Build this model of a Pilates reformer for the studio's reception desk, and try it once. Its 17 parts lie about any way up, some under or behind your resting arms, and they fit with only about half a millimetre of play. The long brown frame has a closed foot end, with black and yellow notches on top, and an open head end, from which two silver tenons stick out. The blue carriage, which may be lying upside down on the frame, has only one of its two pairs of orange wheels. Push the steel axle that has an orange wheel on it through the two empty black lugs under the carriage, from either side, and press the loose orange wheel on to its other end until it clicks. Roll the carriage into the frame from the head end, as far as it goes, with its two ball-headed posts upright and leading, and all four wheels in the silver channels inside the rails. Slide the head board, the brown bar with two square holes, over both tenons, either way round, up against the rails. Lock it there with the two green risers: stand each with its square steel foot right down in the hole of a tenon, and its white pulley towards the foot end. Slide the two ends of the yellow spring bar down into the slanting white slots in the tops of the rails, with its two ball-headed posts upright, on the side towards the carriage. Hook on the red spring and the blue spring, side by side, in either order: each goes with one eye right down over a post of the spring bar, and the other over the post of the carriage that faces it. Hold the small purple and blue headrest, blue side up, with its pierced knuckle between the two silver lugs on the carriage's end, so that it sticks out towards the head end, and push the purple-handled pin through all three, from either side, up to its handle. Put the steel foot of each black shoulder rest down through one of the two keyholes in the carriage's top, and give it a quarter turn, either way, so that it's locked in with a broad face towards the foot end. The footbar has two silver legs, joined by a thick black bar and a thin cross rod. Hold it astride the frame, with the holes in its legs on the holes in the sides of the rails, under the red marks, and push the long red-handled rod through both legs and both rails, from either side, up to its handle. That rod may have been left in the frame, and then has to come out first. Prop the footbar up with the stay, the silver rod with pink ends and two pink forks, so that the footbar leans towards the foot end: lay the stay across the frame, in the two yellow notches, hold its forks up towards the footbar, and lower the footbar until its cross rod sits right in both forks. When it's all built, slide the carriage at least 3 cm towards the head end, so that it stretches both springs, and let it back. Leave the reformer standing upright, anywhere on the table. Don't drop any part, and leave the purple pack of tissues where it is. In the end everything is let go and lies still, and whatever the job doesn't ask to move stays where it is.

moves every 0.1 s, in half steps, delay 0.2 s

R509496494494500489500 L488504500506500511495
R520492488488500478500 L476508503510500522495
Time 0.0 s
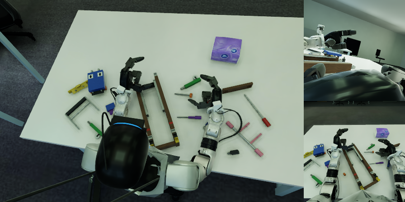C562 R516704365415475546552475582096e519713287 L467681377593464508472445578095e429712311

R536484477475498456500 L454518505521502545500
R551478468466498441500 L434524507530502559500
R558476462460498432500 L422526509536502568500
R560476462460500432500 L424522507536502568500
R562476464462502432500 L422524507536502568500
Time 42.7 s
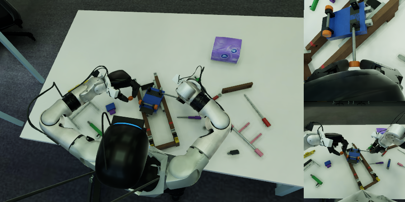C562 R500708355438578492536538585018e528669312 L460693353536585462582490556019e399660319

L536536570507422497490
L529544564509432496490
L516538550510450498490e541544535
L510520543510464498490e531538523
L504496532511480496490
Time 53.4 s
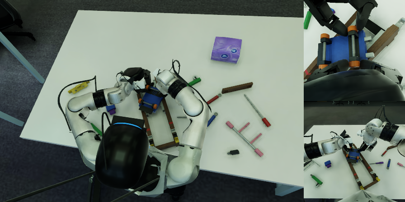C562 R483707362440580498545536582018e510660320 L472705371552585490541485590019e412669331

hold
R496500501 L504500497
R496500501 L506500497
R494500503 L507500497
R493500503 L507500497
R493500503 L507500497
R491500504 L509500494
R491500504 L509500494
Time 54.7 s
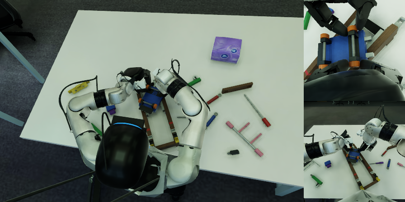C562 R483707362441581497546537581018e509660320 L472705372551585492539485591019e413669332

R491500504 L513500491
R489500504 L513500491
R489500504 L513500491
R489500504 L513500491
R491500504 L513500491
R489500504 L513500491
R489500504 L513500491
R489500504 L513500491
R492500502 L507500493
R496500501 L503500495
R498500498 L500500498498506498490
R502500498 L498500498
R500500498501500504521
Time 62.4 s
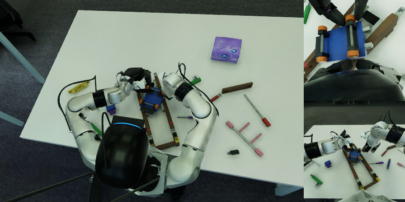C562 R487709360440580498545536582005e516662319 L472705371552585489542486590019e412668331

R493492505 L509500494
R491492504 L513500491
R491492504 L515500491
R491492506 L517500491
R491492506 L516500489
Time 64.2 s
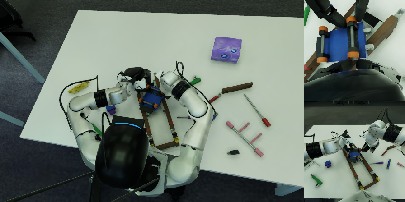C562 R486708361440580498546536581005e514661319 L473705371552585491540485590021e413669332

R520508490 L489502506500496502509
R518504490 L489502506500496502507
R518500490 L491502506500498502506
R517498493 L491502506500496502505
R513500493 L493502503500498502505
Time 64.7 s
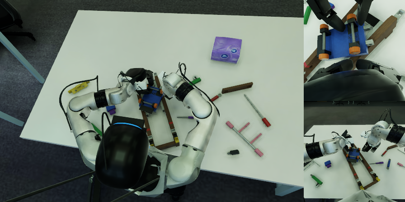C562 R488708360439580499545535582005e517661318 L474704370553584488542486589030e413669332

R509502494 L493504503500498502505
R509502496 L496502503500498502505
R507502497 L498502500500498502505
R508502498 L500500500500500500505
R507502497 L502500500500500500505
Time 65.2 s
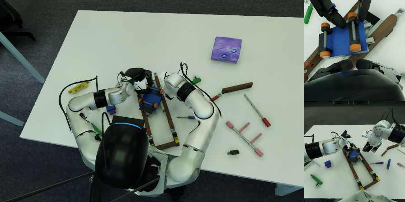C562 R489708359439579498544536582005e518661318 L473705370552585489541486590030e413669332

R506502499 L502498500500502500505
R504502499 L500500500500500500505
hold
hold
hold
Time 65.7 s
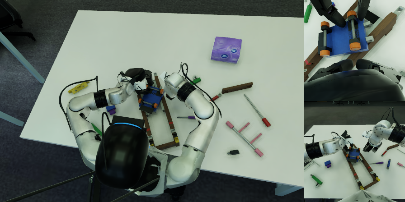C562 R489708359440580498545536582005e518661317 L473705370552585489542486590030e412668331

hold
R503494518512496498540 L493474503
R504488534523492493540 L487450505
R502472563546480487540 L438444506500500492500
R497462582561470480540 L396454502499502484500
R485452582567456477540 L362466504502498489500
R476444574566448473540 L371470498506500497500
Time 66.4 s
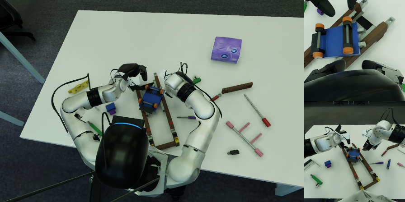C562 R490705367444582509539516591038e518660317 L461697373555583493537484592031e406664326

R459446553558440473540 L368472503505492513500
R455450539551436470536 L358476505501482526500
R448460518543432469527 L375482506497478535500
R444468505536430467518 L387488506493476538500
R442482487530428464512 L419494503492480530500
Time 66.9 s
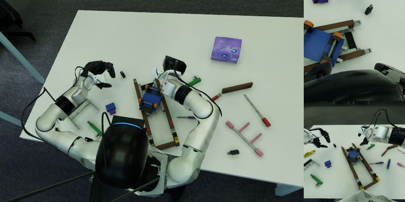C562 R482695378452585522497474596081e518658317 L431690374546589500530485594031e393659312

R444494476525426459509 L437498502492482522500
R450510463516426456507 L465502501494488511500
R459518455512428455506e502494498 L482504499497494507500
R471528446507430452505e505494495 L492504500
R478534441505430450505 L496504499
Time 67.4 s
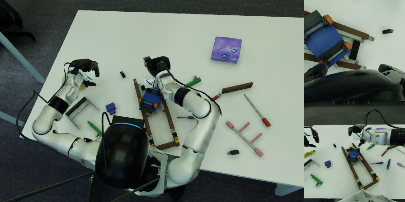C562 R472694374465593514446468578088e517655316 L420690376533594500523491597031e392658310

R491538445501440453500 L496504499
R499536451498450458500 L496504499
R503526465498466470500 L498504498
R503520475498476478500
R501510485500486488500
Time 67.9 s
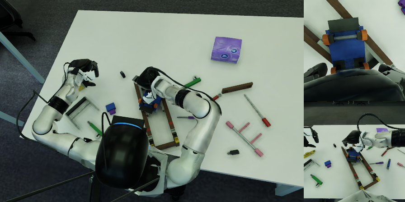C562 R469702362492600505411491545089e517653315 L419690376532595500523492597031e392658310

R501502494501494494500
hold
hold
hold
R501496504
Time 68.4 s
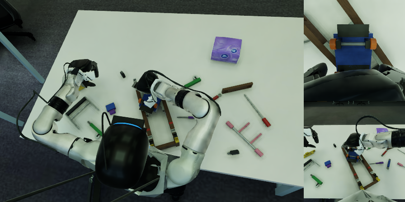C562 R470704359498600504407497538089e517653315 L419690376532595500523492597031e392658310

hold
hold
hold
hold
hold
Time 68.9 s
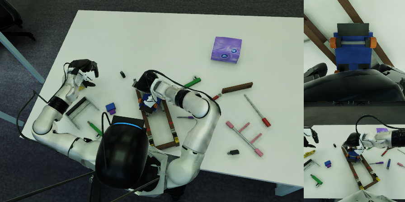C562 R470703360499600505407498538089e517653315 L419690376532595500523492597031e392658310

R500508500
R500514498
R498524500
R500530500
R500532498
R502522500
R502518500
R500518500
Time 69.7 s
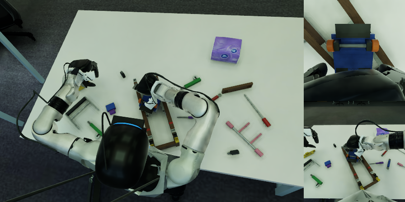C562 R470708360499600505407498538089e516655316 L419690376532595500523492597031e392658310

R500522498
R500518498
R502514500
R500514500
R500512500
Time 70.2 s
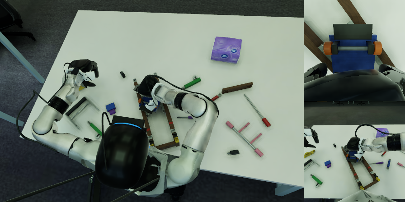C562 R470711360499600505407497538089e516656317 L419690376532595500523492597031e392658310

R500508500
R500504500500500500460
R500504498500500500460
R500504498498500500460
R500504498498500500460
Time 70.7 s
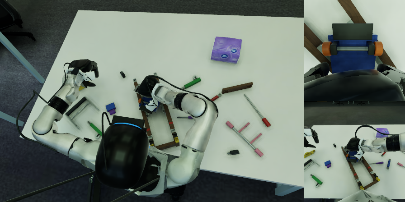C562 R470712360500600505407498537074e516657317 L419690376532595500523492597031e392658310

R500504498498500500460
R500504498498500500460
hold
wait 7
R500480498 L514494497506504491540
R502456498 L527488493515508481540
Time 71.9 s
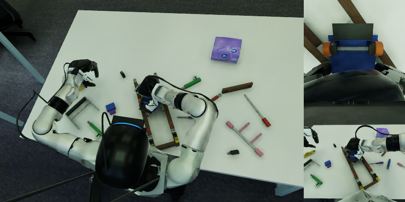C562 R470712360499600505407498537075e517657317 L419690376532595500523492597031e392658309

R508430498505500527490 L558476483528518464540
R513414504513502557490 L583466478540526452540
R519412504516502574490 L599460473546530442534
R512416500517498578490 L603460472547532440525
R510416500518498580490 L603460472546532440516
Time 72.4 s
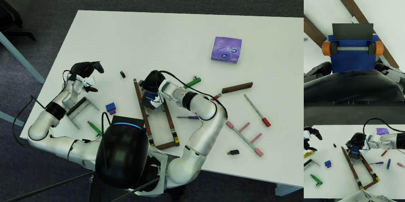C562 R474701361477597510412475540075e524656312 L429685371555583514527467590077e390657304

R513412502520498582490 L598462471545532438511
R515408505522500581490e534540475 L594462470545530438508
R517406503522500583490e527542481 L594462468546530440506
R519400504522502583490 L594462468546530440505
R519396504524502583490 L592462468546530442505
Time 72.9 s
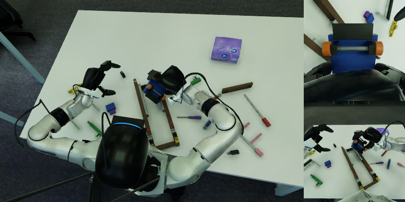C562 R479688361429568520441428536075e534663306 L448675364588543521520427566089e391661306

R519406504520500573490 L589464466546530442505
R519418502519500566490 L582462472546526444500
R512436500513500548490 L570466474542522451500
R508448500511500537490 L557466481539518458500e545568544
R504462499507500523490 L540476484529512470500e536554526
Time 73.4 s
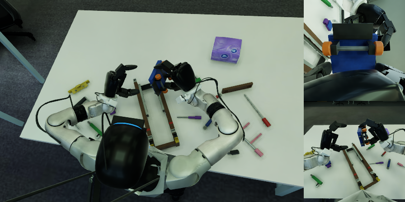C562 R483674362407525528482405527075e535670305 L466667355600496506494407537089e397672319

R502472500505498513490 L525476491522508479500
R502478498504498509490 L511480494514504489500
R502480498503498507490 L507490495507504495500
R500480498503498507490 L503492495
R498482498503500506490 L503492495
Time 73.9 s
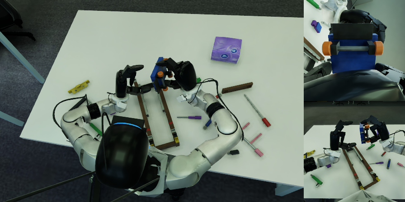C562 R484671363406518528489404525075e535671306 L471665353598482500482405525089e403680324

R500484498 L503492495
R500488498 L503492495
R500492500 L503494495
R500496500 L501496496
L501498496
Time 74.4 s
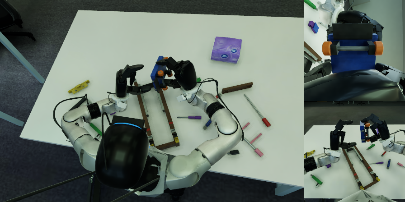C562 R484669363405516529491403524075e535671305 L471664353598481499482405524089e403680324

hold
hold
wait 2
L508500500
L516500501
L527500501500496502500
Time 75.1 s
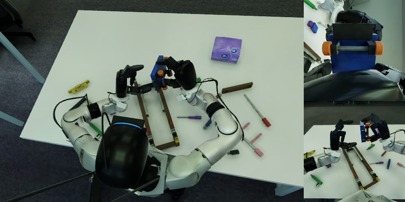C562 R484669363406516529491403524075e535671305 L471664352598481498482405524089e403680325

L531500500
L531502500e520524506
L520504500e515524501
L516500501
L515496501504498501500
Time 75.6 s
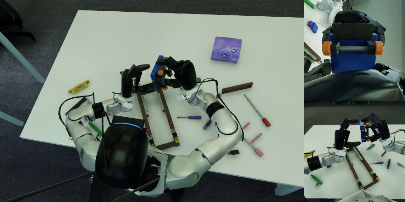C562 R484669363406516529491403524075e535671305 L477664352598481499482405524090e407682327

L518500501
L516500501
L515502501
L513502502500496502500e510516500
L509504502e508516498
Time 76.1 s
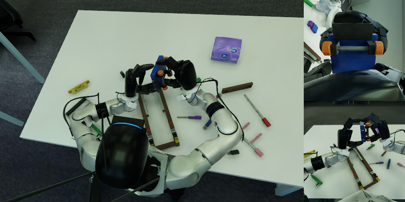C562 R484669363406516529491403524075e535671305 L480663352598481500482404523090e409684327

L504502501
L502500500500500500460
L502502500498500500460
L502502500498500500460
L502502498500500500460
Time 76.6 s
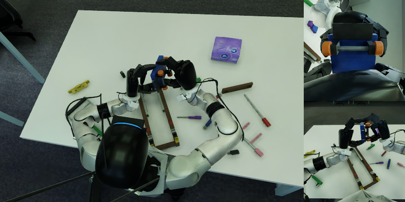C562 R484669363406515529492403524075e535671305 L482663352598482501482404522079e410686327

L502502498500502500460
L500502498500502500460
hold
hold
hold
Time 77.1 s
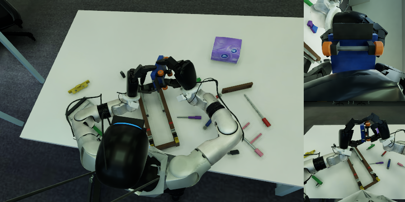C562 R484669363406516529491403524075e535671305 L482663352598482501482404522076e410686327

hold
R500500500500500500522
R500500500500500500522
R500500500500500500519
R500500500500500500512
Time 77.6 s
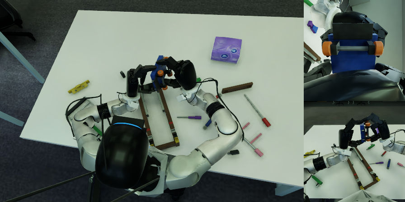C562 R484669363405515529491403524079e535671305 L482664352598482500483404522076e410686327

R500502500498500500509
R500502500498500500507
R500502500498500500506
R500502502500500500505
R500500502500500500505
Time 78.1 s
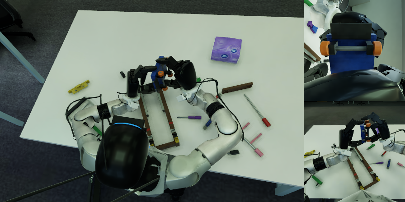C562 R484669362405515529492403524086e535671305 L482664352598482500482404522076e410686327

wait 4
R514488497
R525476493
R540458488
R544450485
R536458487
R527470491
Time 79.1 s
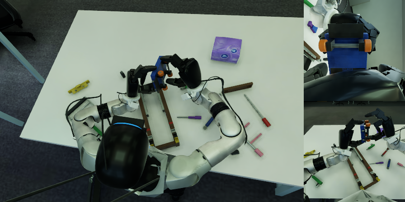C562 R490663361406516529491403524087e537669303 L482663352598482501482404522076e410686327

R516484497
R508490498
R504496499
hold
hold
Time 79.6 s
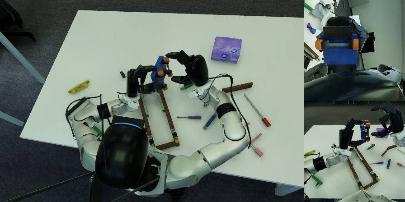C562 R493660360405516528491403524087e539666300 L482663352598482501482404522076e410686327

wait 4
R521494512494506491500 L496510509500498512490
R540490527491510483500 L491518518503496524490
R580490548479522465500 L483536536503494548490
R610498562468532451500 L477550549504492564490
R627514557459542447500 L472558556504492575490
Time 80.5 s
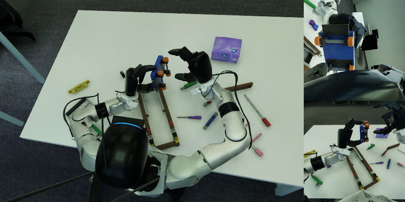C562 R497658363408523531485405528087e539665300 L481665354600492502491402520076e408684327

R633530548453546448500 L470562557504490575490
R630548528448550451500 L470564557507490576490
R634552517447552455500 L469564559507490576490
R627564494443554460500 L467564561507490578490
R628570477442558462500 L463564564507488578490
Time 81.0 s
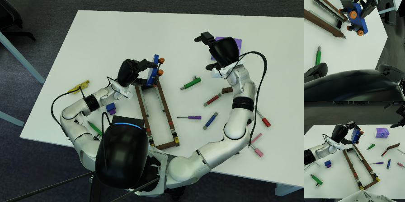C562 R525662372439568540466432564087e538659298 L478680366587549509547413516076e405674327

R614574449439560471500 L462564564507486578490
R602584436436560476500 L460564565507486578490
R581596411436562484500 L458564565507486578490
R560602397439562489500e520506427 L458562565507484578490e547496523
R529596399450554493500e517512431 L460554557507486568490
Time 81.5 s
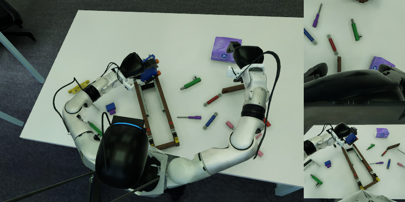C562 R549675362469592526491470595087e540655289 L473696378544588518587453515076e411669331

R504582416462542495500 L463544552507488560490
R489550445479524496500 L468522543508488541490
R496542458483518495500 L474518532504490532490
R502524479491510494500 L478508521503492516490
R506512491495506493500 L486500513502494508490
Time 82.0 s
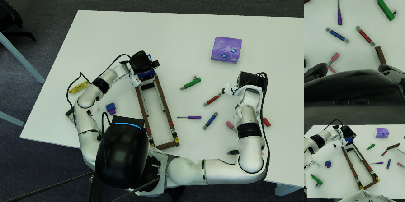C562 R551690344473596509519496598087e543656277 L468707387506597523598490519076e420669334

R508506498497502494500 L488496511502494502490
R510504498497502494500 L491496508
R510504498497502494500 L491494508
R510504498499502494500 L491494508
R508504500 L493496505
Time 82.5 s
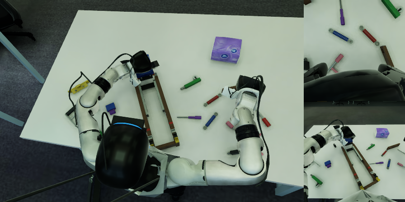C562 R550691343474596508521498598087e543656277 L467708388503597524598492520076e421669335

R504504501 L497496505
R504504499 L497496505
hold
hold
hold
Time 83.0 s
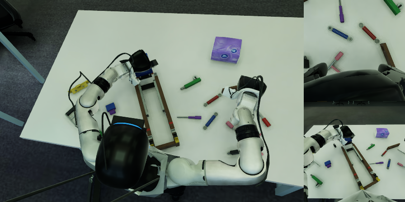C562 R551692343476597508522497598087e543656277 L466707389502597524597493521076e421669335

hold
L502504498
L502508498
L502516498498502500490
L499522496
L497520496
L497518496
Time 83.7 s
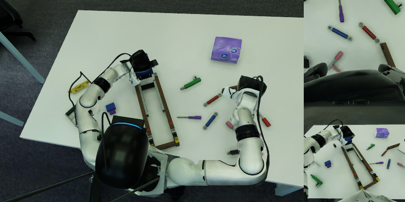C562 R552692343476597508522497598087e543656277 L467708389502597524597492521076e421669335

L500518498
L500520498
L501520496
L499520494
L499516494
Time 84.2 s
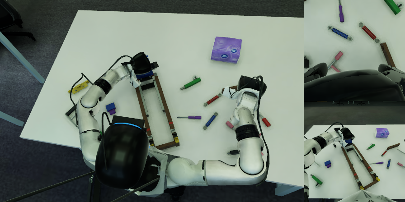C562 R552692343476597508522497598087e543656277 L467711388502597524598493521076e421671335

L501512494
L499506496
L498506498
L500506498
L500506498
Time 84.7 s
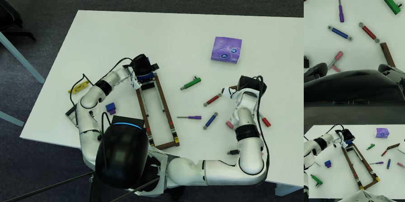C562 R552692343476597508522497598087e543656277 L467713387502597524598492521076e421671335

L498506498
L498504498
hold
hold
hold
